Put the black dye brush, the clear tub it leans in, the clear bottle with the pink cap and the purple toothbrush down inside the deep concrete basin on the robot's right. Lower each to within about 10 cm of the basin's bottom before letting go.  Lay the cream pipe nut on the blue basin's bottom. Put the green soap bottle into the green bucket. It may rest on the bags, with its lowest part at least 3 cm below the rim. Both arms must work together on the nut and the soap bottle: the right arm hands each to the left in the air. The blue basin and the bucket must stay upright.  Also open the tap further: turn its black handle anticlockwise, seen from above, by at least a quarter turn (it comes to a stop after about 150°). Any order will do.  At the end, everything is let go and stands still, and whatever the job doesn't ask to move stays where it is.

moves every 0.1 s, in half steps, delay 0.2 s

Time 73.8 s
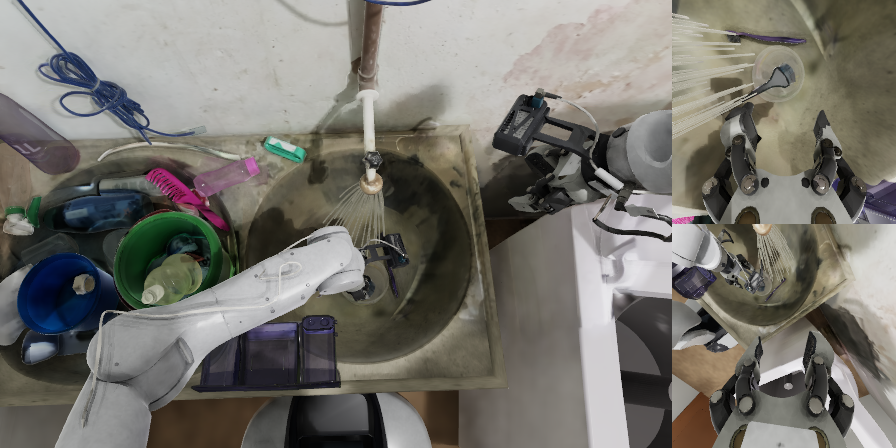C573 R564631302471594519558502582060e617574219 L510724285522597506526500404077e430641245

L440474536510498508500
L442472535510498508500
L440472538508498509500
L442472537507498507500
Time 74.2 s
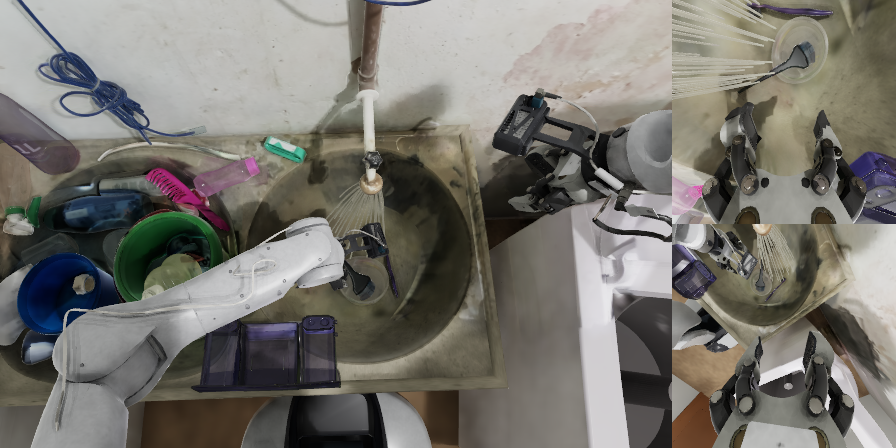C573 R564631302471594519558502582060e617574219 L499719291516598512527507404077e423638246

L442474539509498506500
L440474538510498508500
L440474538508496509500
L442474539507496507500
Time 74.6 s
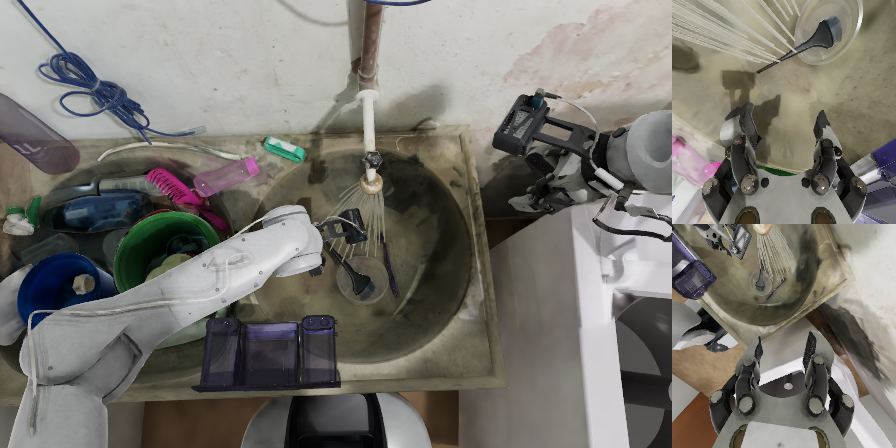C573 R564631302471594519558502582060e617574219 L485714299510598518527515405077e415634246

L443474541509496506500
L442474539509496506500
L442474539507496507500
L443474541507496507500
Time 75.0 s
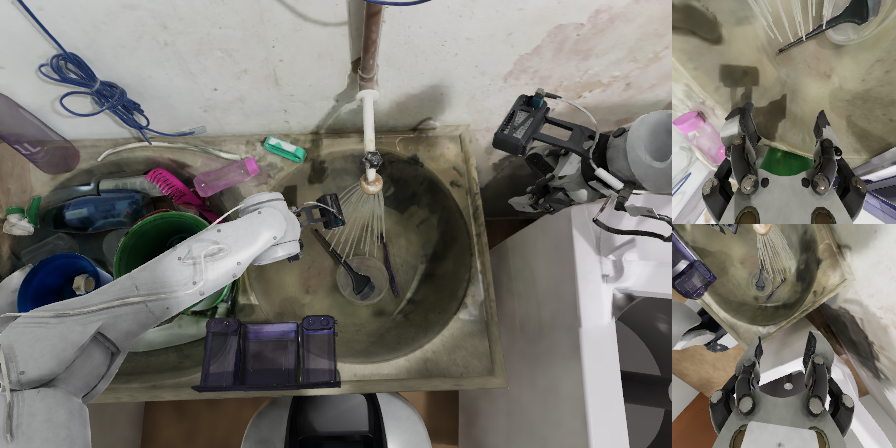C573 R564631302471594519558502582060e617574219 L473709307504597524529522407077e410630246

L443474541507494507500
L441474542507494507500
L441474544508494509500
L441474544509494506500
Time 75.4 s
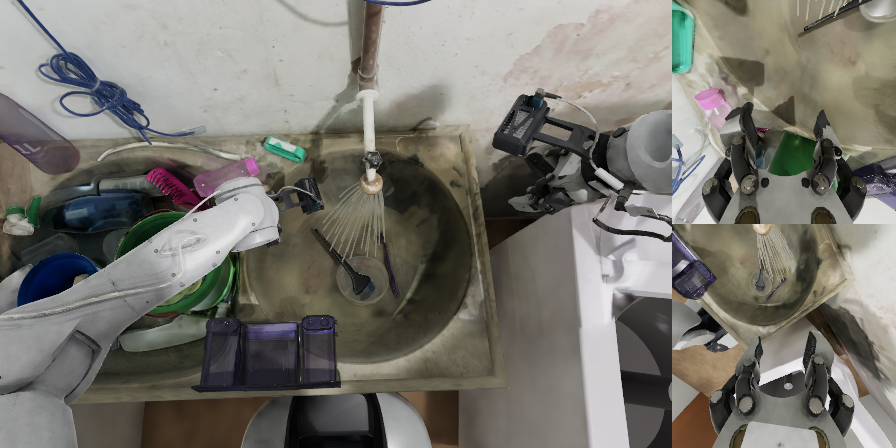C573 R564631302471594519558502582060e617574219 L461704314498596529531528409077e405626246

L445472543509494506500
L443472543508492509500
L449474540507494507500
L464484527505496503500
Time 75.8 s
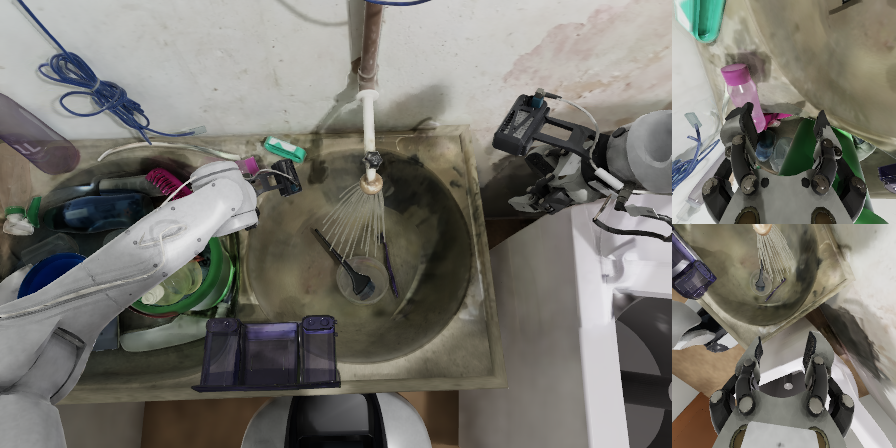C573 R564631302471594519558502582060e617574219 L450699323492594534533535412077e403623246

L471486522503496504500
L475486521503496504500e499482506
L475484521505496503500e499482506
L479488518505498505500
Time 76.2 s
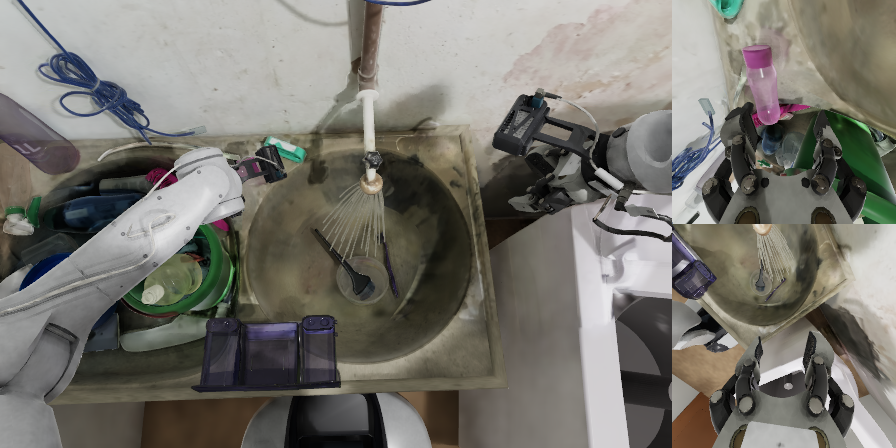C573 R564631302471594519558502582060e617574219 L443696328488592536534538414077e402621246

L483492515
L488494510502498502500
L490494510
L489494508
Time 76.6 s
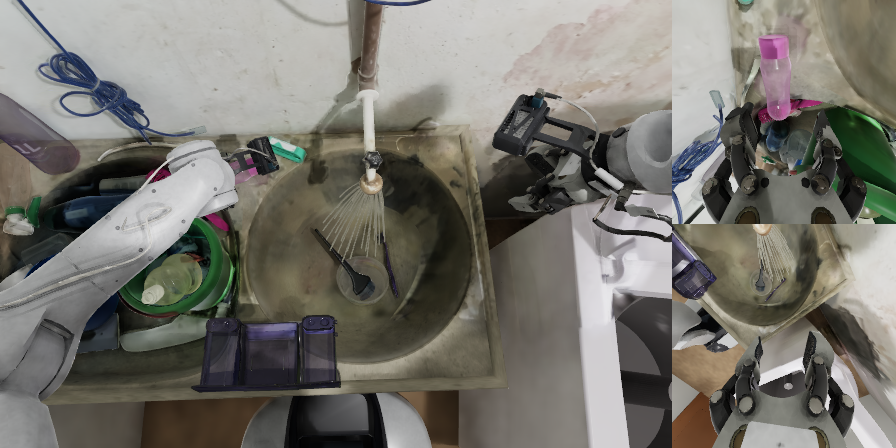C573 R564631302471594519558502582060e617574219 L438694332485591539534542416077e402619247

L489494508502498502500
L490494510
L489496508
L495496505
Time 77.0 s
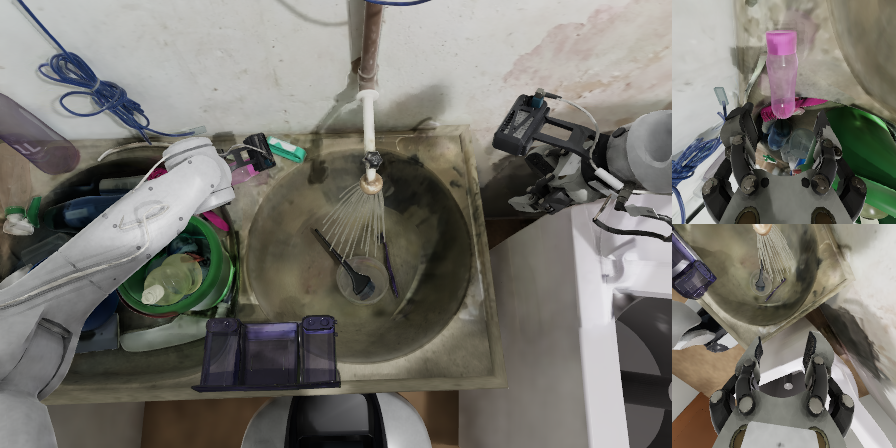C573 R564631302471594519558502582060e617574219 L436693333484590540535543417077e402618247

hold
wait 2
L496524511
L492550522500498502500
L490566520
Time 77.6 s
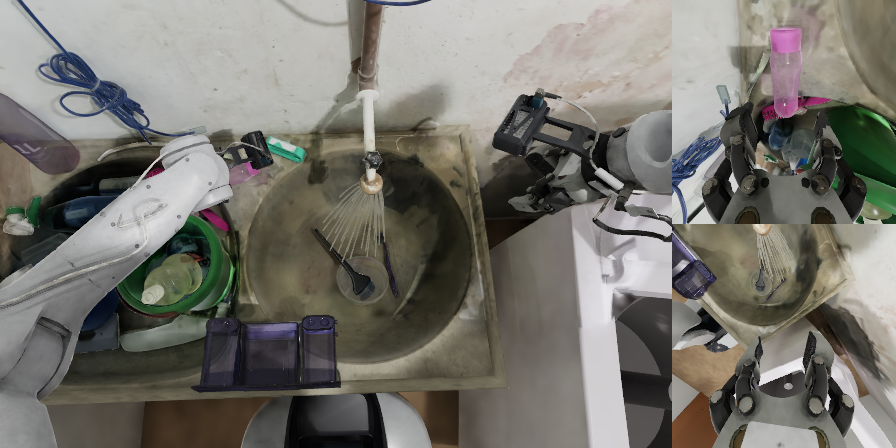C573 R564631302471594519558502582060e617574219 L436693335484590540535543417077e403619247

L491566518
L489556518
L491550516
L495528507500500500460
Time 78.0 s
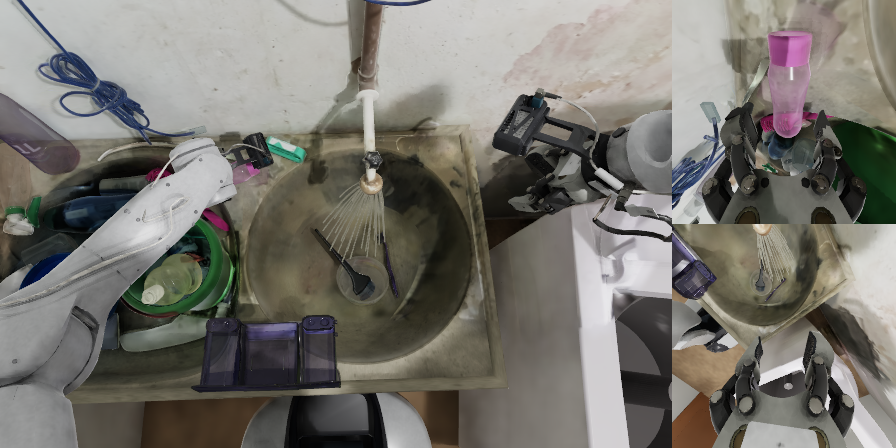C573 R564631302471594519558502582060e617574219 L434704340483590540535544417077e409622249

L498510498498500500460
L500502500500500500460
L502500500500500500460
L502500500500500500460
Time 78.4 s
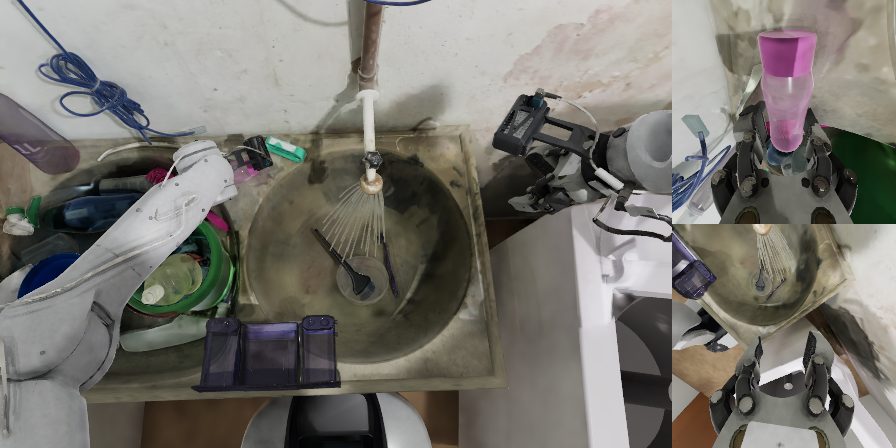C573 R564631302471594519558502582060e617574219 L432709341483590540535543417048e412624250

L502500500500500500460
hold
L505488493
L508474486
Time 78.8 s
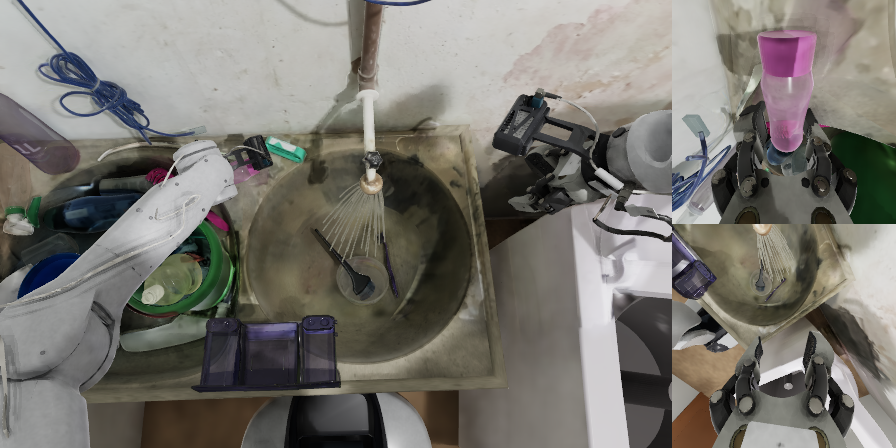C573 R564631302471594519558502582060e617574219 L432709341482590540535543417047e412624250

L509458484
L511448482
L515444481
L515446481
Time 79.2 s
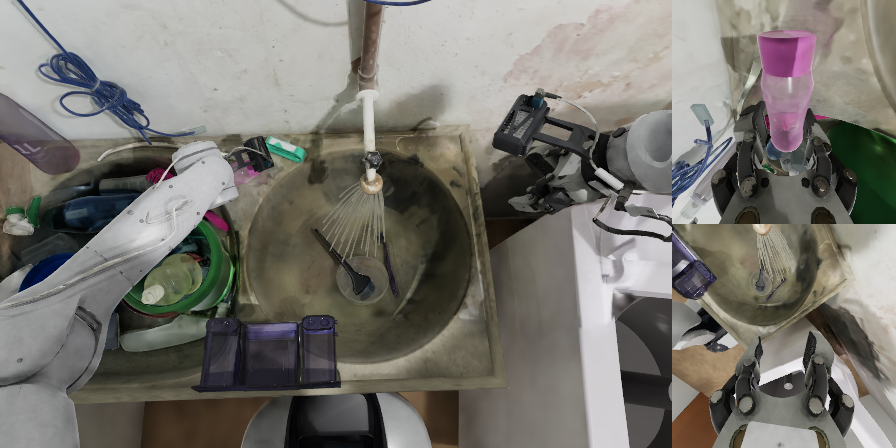C573 R564631302471594519558502582060e617574219 L434704337482590539535543417047e408622249

L508466490e486500492
L502488500e495506495
hold
hold
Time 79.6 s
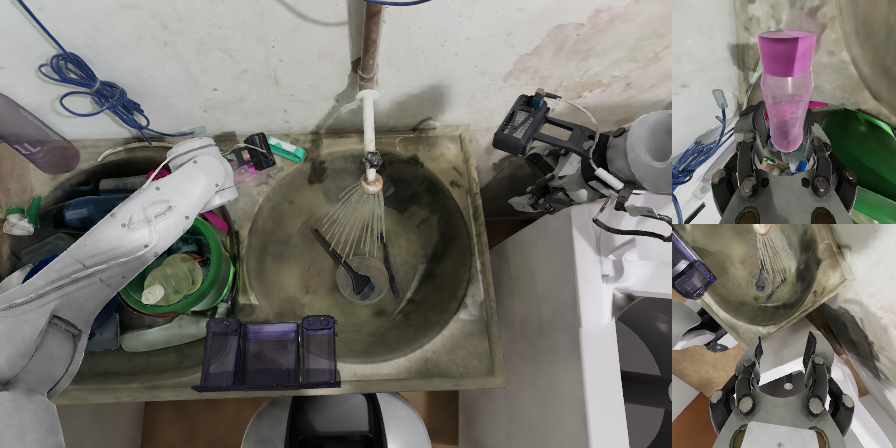C573 R564631302471594519558502582060e617574219 L436695335482590540535544417047e404620247

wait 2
L526502485498498498490
L552504472495498497490
L571508464493500497490
L567510465493500497490
